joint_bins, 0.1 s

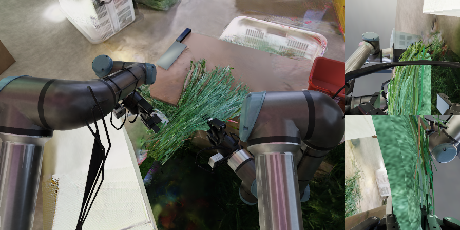R joints 92 -19 114 -275 -56 99, 583 -6 22, 81 58 0, 9 -13 99, 34. L joints 83 -31 66 -50 -143 78, 542 158 35, -68 -72 -16, 11 11 -99, 87. Camera 10 -2 853, 58 12 -81, 7 -99 -9

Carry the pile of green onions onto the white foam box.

128 128 128 128 128 128 0 127 129 130 129 126 131 255
